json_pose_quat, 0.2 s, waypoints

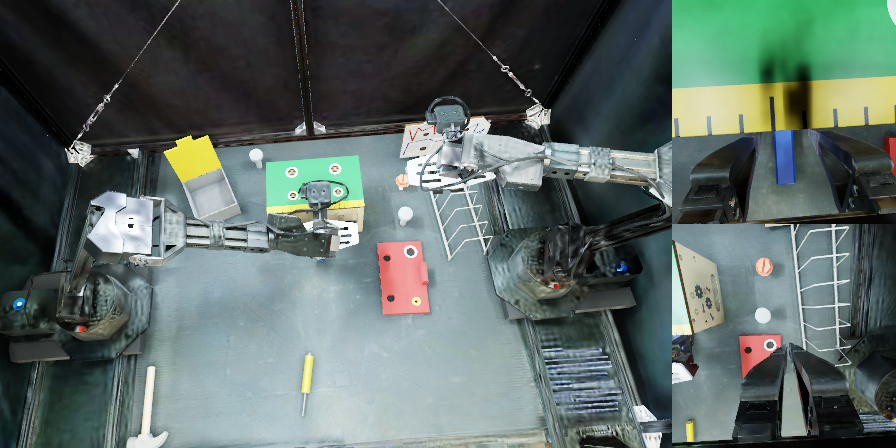R 135 -244 211, 31 -2 -95, -2 -100 1, 0. L 129 -8 36, 49 -1 -87, -1 -100 1, 46. Camera -287 -20 983, 42 -2 -91, -9 -100 -2
{"right": {"position": [0.135, -0.244, 0.211], "rotation": [0.007, 0.988, -0.011, 0.157], "gripper": 0.000}, "left": {"position": [0.129, -0.008, 0.036], "rotation": [0.006, 0.967, -0.002, 0.253], "gripper": 0.046}}

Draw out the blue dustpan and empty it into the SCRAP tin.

{"right": {"rotation": [0.006, 0.987, -0.011, 0.157]}, "left": {"position": [0.132, -0.005, 0.026], "rotation": [-0.003, 0.967, -0.004, 0.255], "gripper": 0.045}}
